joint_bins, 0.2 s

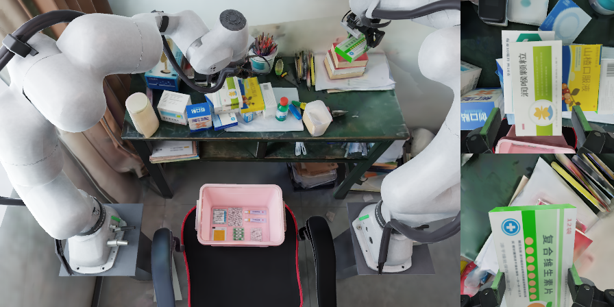R joints 3 21 -1 -104 1 125 -125, 639 -450 172, -1 0 -100, 78 63 -1, 75. L joints -47 17 0 -112 14 135 -64, 459 34 174, 20 4 -98, 17 -98 -1, 90. Camera -264 27 1083, 44 0 -90, 0 -100 -1

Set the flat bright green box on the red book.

128 132 128 125 128 134 128 97 128 134 129 129 129 131 126 255
